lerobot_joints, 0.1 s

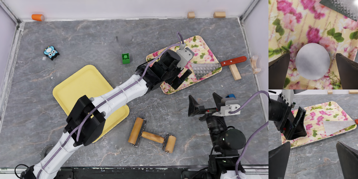R joints 0 45 0 44 -7 3, 291 -281 138, 99 13 -2, 13 -99 -6, 85. L joints -50 151 131 -20 0 1, 433 -199 37, 50 -58 -65, -76 -65 -1, 84. Camera 64 -39 817, 35 2 -94, 0 -100 -2
{"right_j1.pos": 0.0, "right_j2.pos": 45.3, "right_j3.pos": 0.0, "right_j4.pos": 44.4, "right_j5.pos": -7.0, "right_j6.pos": 3.2, "right_grip.pos": 100, "left_j1.pos": -49.5, "left_j2.pos": 150.8, "left_j3.pos": 131.0, "left_j4.pos": -20.3, "left_j5.pos": -0.4, "left_j6.pos": 0.7, "left_grip.pos": 100}

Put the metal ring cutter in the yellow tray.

{"right_j1.pos": 0.0, "right_j2.pos": 45.3, "right_j3.pos": 0.0, "right_j4.pos": 44.4, "right_j5.pos": -7.0, "right_j6.pos": 3.2, "right_grip.pos": 100, "left_j1.pos": -49.4, "left_j2.pos": 148.6, "left_j3.pos": 133.0, "left_j4.pos": -24.7, "left_j5.pos": -0.2, "left_j6.pos": 0.6, "left_grip.pos": 100}
